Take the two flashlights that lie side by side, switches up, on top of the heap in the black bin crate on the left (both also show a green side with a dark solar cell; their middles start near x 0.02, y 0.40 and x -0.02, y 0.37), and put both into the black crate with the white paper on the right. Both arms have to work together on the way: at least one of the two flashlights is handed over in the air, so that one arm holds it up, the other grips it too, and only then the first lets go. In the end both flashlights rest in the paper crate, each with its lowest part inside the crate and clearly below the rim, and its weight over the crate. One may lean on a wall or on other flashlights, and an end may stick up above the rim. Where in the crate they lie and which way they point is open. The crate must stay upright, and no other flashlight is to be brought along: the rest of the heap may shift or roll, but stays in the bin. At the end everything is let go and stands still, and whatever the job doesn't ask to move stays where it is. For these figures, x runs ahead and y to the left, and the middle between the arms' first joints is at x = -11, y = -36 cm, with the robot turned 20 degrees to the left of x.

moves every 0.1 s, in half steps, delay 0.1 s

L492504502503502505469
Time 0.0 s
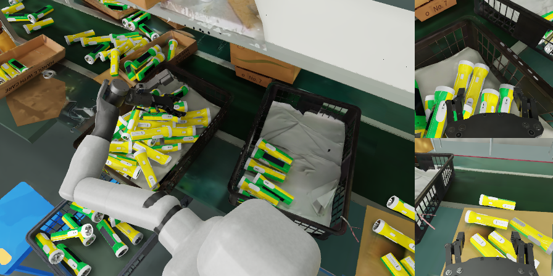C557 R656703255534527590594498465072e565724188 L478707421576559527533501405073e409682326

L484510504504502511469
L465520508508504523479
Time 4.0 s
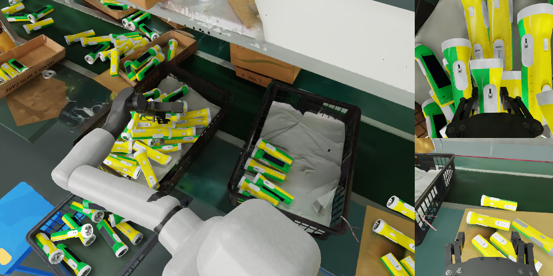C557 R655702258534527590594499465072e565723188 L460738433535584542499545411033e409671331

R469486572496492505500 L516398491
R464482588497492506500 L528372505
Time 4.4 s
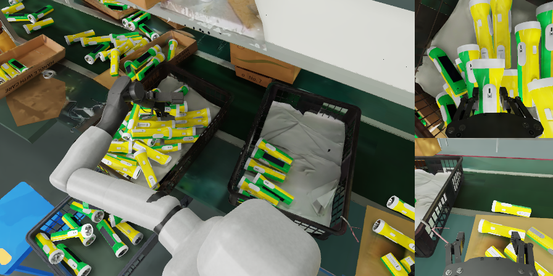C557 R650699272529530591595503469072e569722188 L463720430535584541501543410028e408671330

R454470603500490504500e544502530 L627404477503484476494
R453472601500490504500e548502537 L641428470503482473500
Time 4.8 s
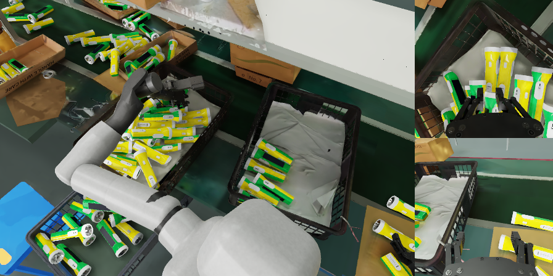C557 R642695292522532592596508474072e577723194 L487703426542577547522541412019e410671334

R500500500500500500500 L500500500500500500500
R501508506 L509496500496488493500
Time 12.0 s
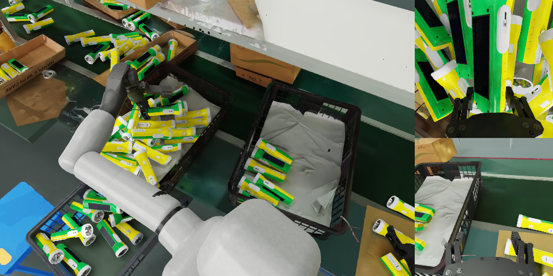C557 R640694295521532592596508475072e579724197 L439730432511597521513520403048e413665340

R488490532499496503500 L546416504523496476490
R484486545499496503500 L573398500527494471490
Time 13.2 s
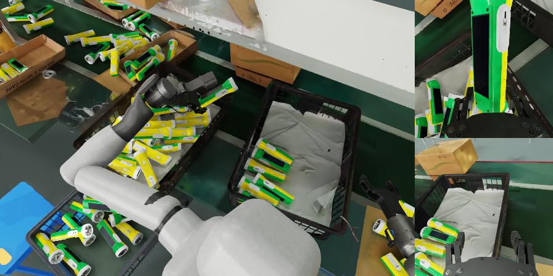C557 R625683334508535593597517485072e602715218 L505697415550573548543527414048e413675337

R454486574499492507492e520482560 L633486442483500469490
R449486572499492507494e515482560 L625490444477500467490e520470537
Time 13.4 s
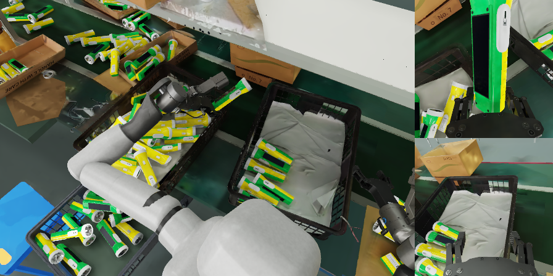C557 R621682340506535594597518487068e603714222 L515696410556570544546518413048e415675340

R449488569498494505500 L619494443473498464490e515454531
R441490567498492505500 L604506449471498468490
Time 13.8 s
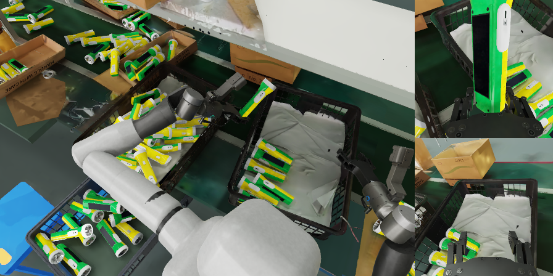C557 R611680353500536593597522491065e604712235 L539694398574560531547487413048e418668346

R434498558500492504500 L593514448466500468490
R430500555499492507500 L593516448466500468490
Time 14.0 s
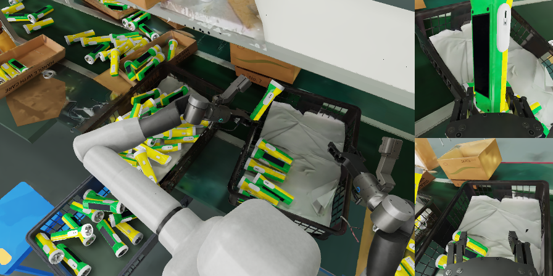C557 R605680359498536593597523493065e603711240 L549694393581553525545470416048e420664348

R432498554499494507500 L593516448468498467490
R436498549498494505500e503480535 L592520447469498469490
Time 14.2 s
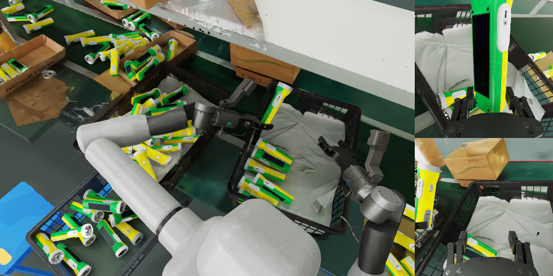C557 R597679366495536593596526496065e601710247 L561694388589541519539451422048e426656353

R443498545498494505500e515472523 L594520443467500470490
R462502535 L584522446471502473490
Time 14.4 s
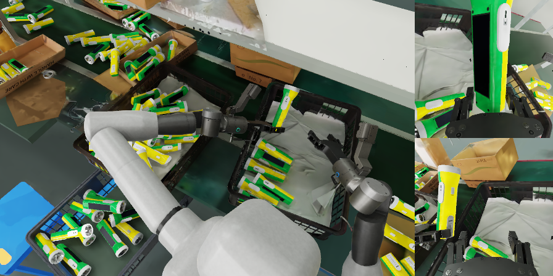C557 R591679369492535593596528498065e600709249 L569694384593534516534441427048e431651357

R467504527498498501500 L575520454475502475490
R474500519e516480505 L551516469484500484490
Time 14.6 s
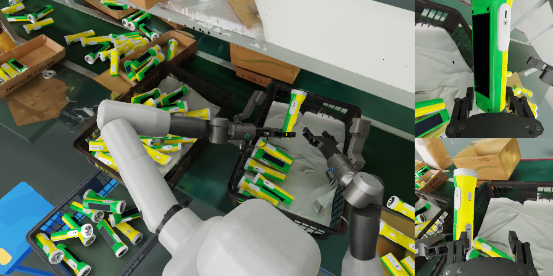C557 R588679372491536593596528498065e601707251 L577695379596525513527430434048e439647362

R484500513e529474495 L534512479491500491490e529528518
R500504504 L516506491495500496490e507530508
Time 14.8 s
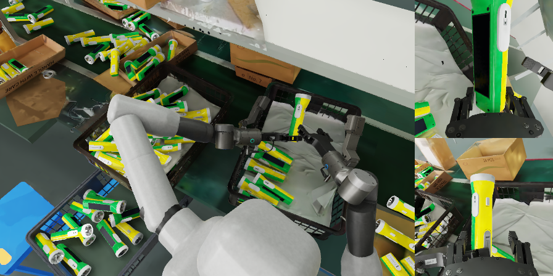C557 R585678374490536593596529499065e603705252 L583696375597521511523426437048e445648365

R501504502 L503504498
R503502501
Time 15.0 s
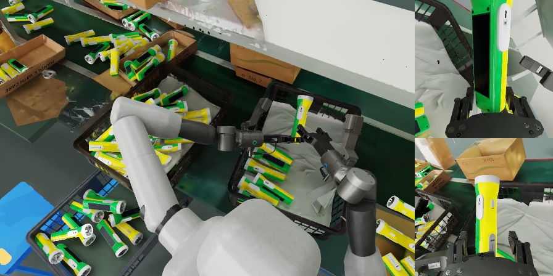C557 R585679375490536593596528499065e604704252 L583696375597520511522425438048e445650365

hold
hold
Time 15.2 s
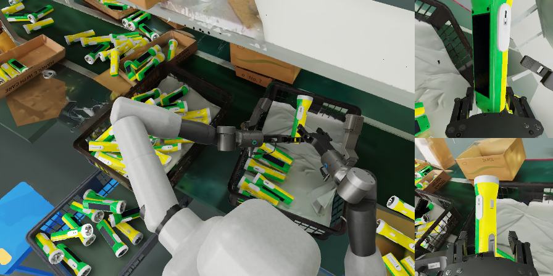C557 R585679375490536593596528499065e604704252 L583696375597520511522425438048e445650365

hold
R500506512
R497508523
R490514544499500503500
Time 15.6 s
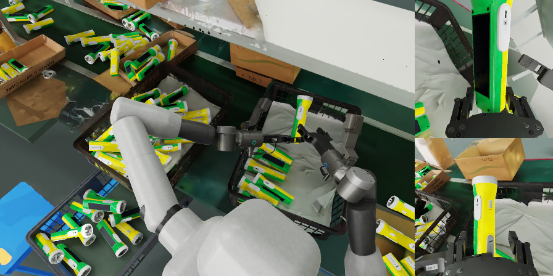C557 R585680376491536593596528498065e604704252 L583696375597520511522425438048e445650365

R486516561e502472533
R486520558498500501492e505470529
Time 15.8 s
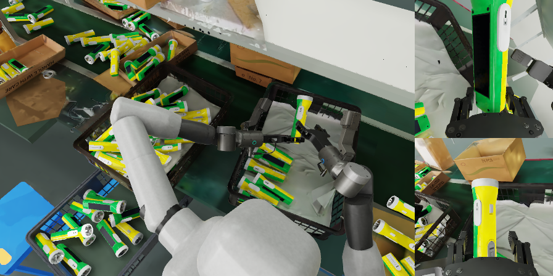C557 R584681383491536593595530498065e604701256 L583696375597520511523425438048e445650365

R490520549497500499492
R490514540500500500495
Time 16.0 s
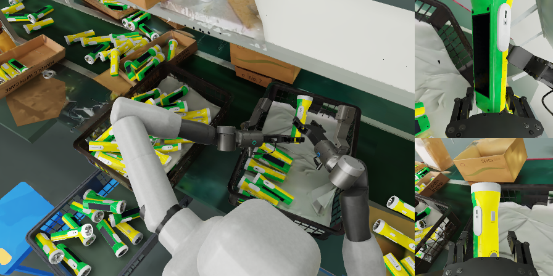C557 R584683386491537593595530497060e604699258 L583696375597520511523425438048e445650365

R492512532
R495506516500500500465
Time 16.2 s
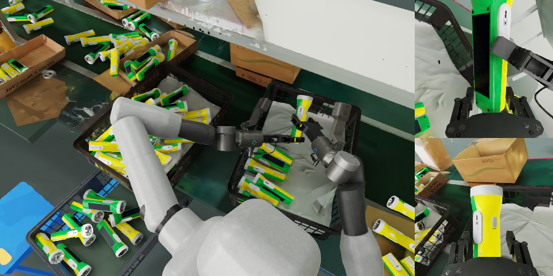C557 R583685391491536593595530497057e603698260 L583696375597520511523425438048e445650365

R496502505498500501465
R497498502500500500475e509490500
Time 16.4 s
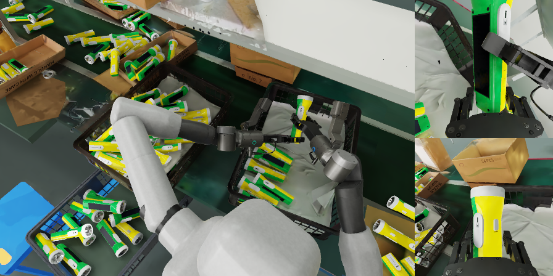C557 R583685391491537593595530497048e603698261 L583696375597520511523425438048e445650365

R497498502500498500475e508490498
R496498500500498500475
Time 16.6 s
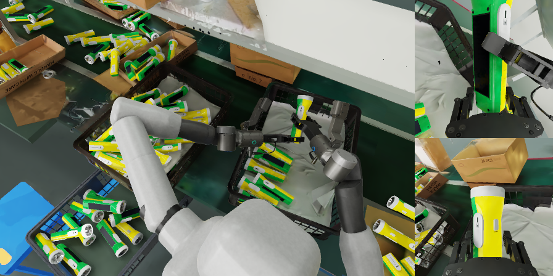C557 R583685392492537593595530497048e604697261 L583696375597520511523425438048e445650365

hold
hold
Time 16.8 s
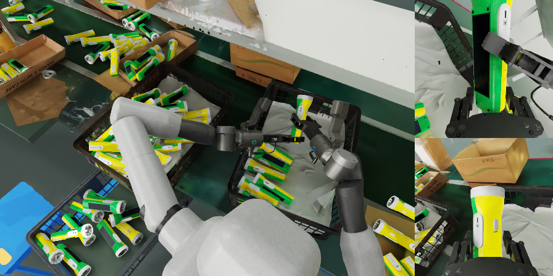C557 R583685392491537592595530497048e604697261 L583696375597520511523425438048e445650365

hold
hold
L499500498500500500516
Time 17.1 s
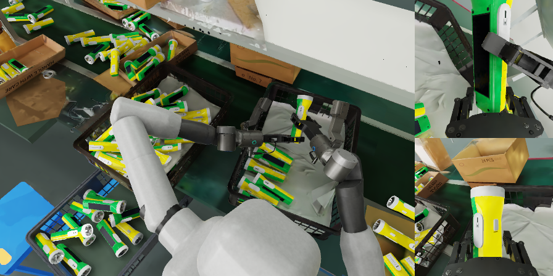C557 R583685392491537592595530497048e604697261 L583696375597520511523425438048e445650365

L497500499500500500516
L485498497500500500514
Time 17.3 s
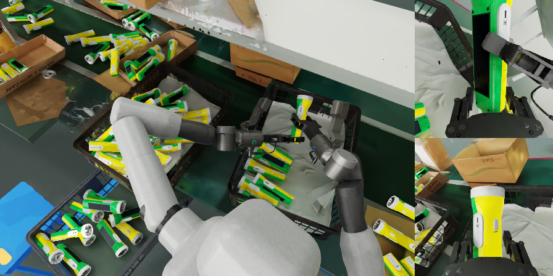C557 R583685392491537592595530497048e604697261 L583696375597520511523425438054e445651365

L473496497e462522485
R505504497497502499490 L442492498e428532465
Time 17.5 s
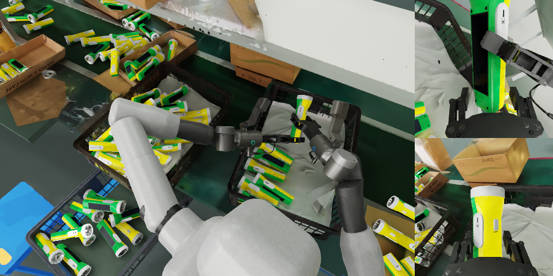C557 R583685392491537592595530497048e604697261 L581696375597520511522425438062e442652364

R508510493495502498490e511490496 L417486498501500502500
R517520486486504496490e513488495 L414492518510500513500
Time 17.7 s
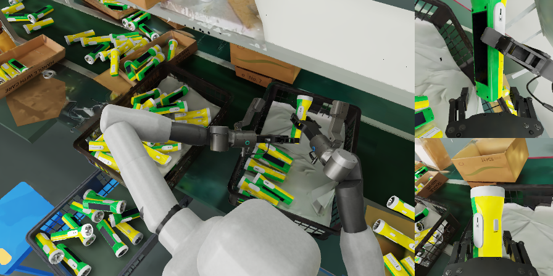C557 R583685391491538592595530497048e604697261 L575695374597521510523425437063e435655360

R530526479483508494490 L423496534517500523500
R541536470476512493490 L424500553525500529500
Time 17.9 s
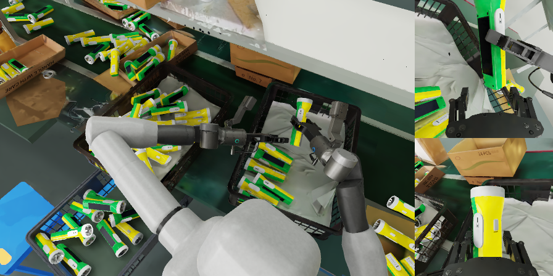C557 R584688390493543590596529494048e605696260 L566696376596527511527430434063e426658354

R547544465470512491490 L423500563529502532500
R549546464468512492490e517472502 L421502572531502535500
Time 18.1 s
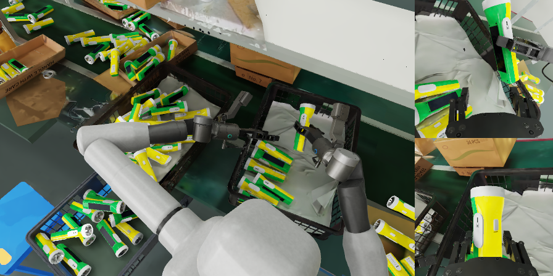C557 R588693386498552585596525487048e605695261 L559698380592538512534440427063e421662349

R549548464467514493490e522462502 L419502572531502535500
R558552461465516490490 L420502570531502535500
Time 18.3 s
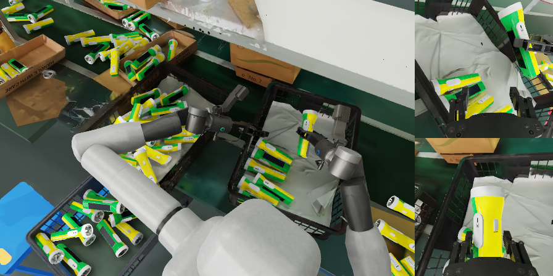C557 R591697382502562579596522481048e607693261 L550699387586549515540454421063e418664346

R557554462465514490490 L420504570532502537500
R552560462465514490490 L422504566532502537500
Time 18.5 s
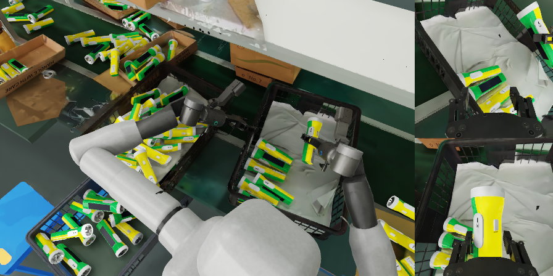C557 R597703378508571570595516473048e608690262 L542700394579558520544470416063e417665345

R548568462465514490490e518456504 L422504566531502535500
R542582468470512491490e520462498 L417508565529502536500
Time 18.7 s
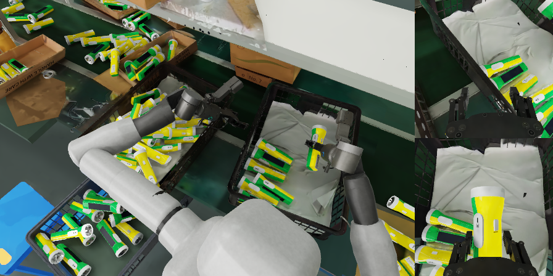C557 R601709374513579560594510467048e608687262 L533702401570566527546486413063e417666344

R549590468474512490490 L411512566529502536500
R531598478484508495490 L398518568526504538500
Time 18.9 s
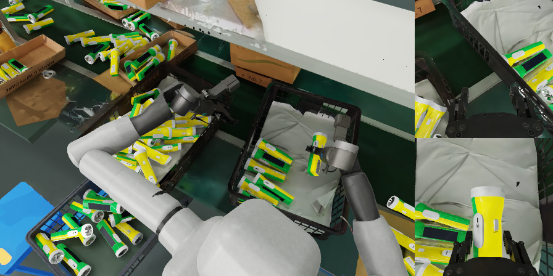C557 R605717371517584552593503463048e610684262 L525703407561572534546503411063e416666344

R515600490492504498490 L386528570522506540500
R503592494e505508488 L378534568517506534493
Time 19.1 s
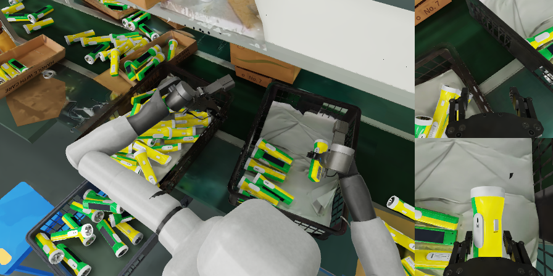C557 R608729370520586548592500461048e610687262 L511705417548577542541522411063e415667342

R503578494e508500489 L376540562510506531493
R512548493 L372544558503504526495
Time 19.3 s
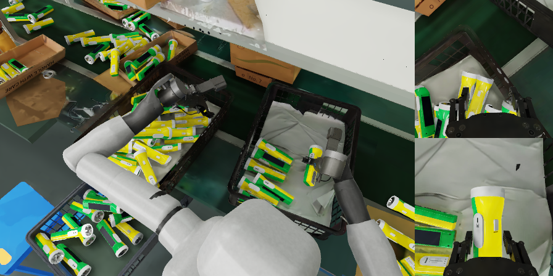C557 R606735370519586547592501461048e609688261 L502708422543579544536529412059e414667341

R513532495 L370546554497506523500
R509518495 L364550552493506520500
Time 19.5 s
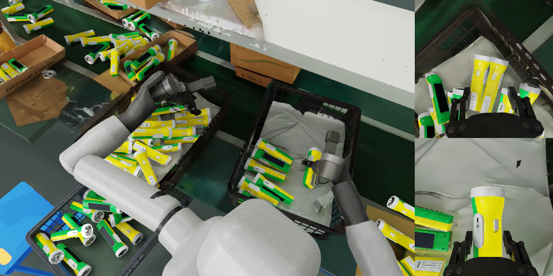C557 R607740370520586547592500461048e610688260 L486713429535583543529533410057e413666339

R509508495 L365552550490504519500
R508504498e508486498 L376548544492502518500
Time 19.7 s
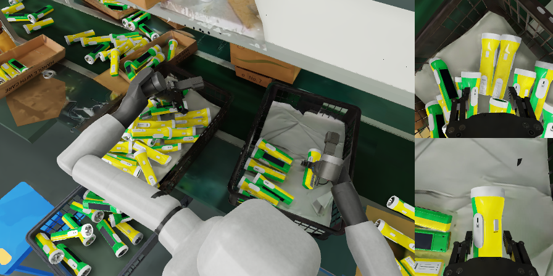C557 R607740370520586547592500461048e610688260 L473718434531587539525532409057e412665338

R508502498e511482499 L392540540493504516500
R511500496 L426528527494504510500
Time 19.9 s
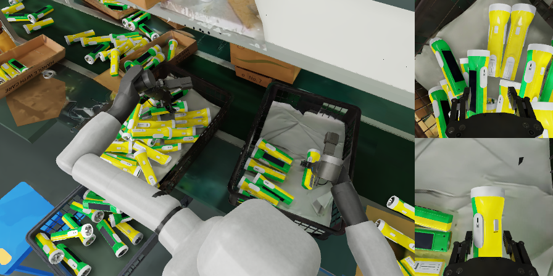C557 R607741370520586547592500461048e610687260 L464722437527589537522532408057e413665339

R508500498 L451518518497500506500
L481510506
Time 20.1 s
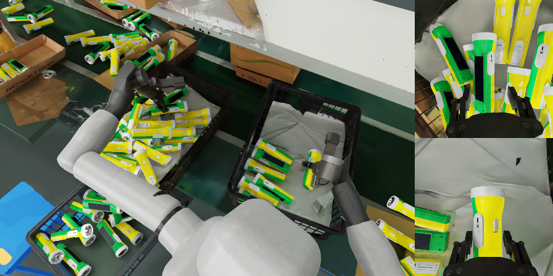C557 R608741369520586546592499461048e611686260 L457724439525590536521531407057e413664340

L494506501
hold
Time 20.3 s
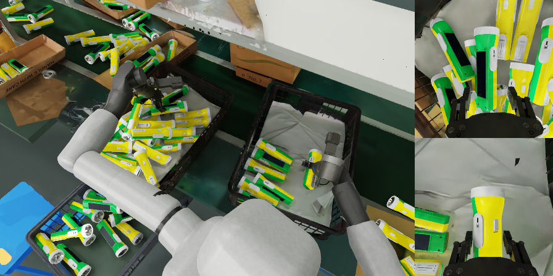C557 R608741369520586546592499461048e611686260 L456724440524590536521531407057e414664340

hold
hold
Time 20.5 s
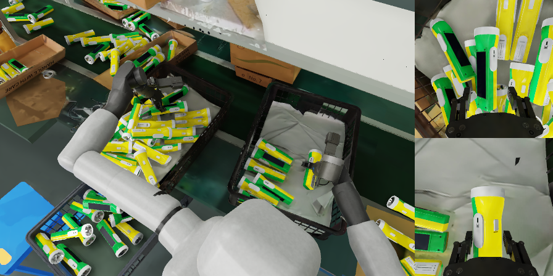C557 R608741369520586546592499461048e611686260 L456724440524590536521531407057e414664340

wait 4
R500514500 L506510506496500497500
R500528500 L513520511494500497500
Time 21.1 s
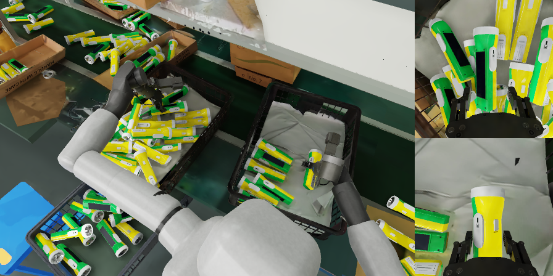C557 R608741369520586546592499461048e611686260 L456725440524590535521530407057e414664341

R499544498 L525542525485500494500
R496554497 L536560535481502490500
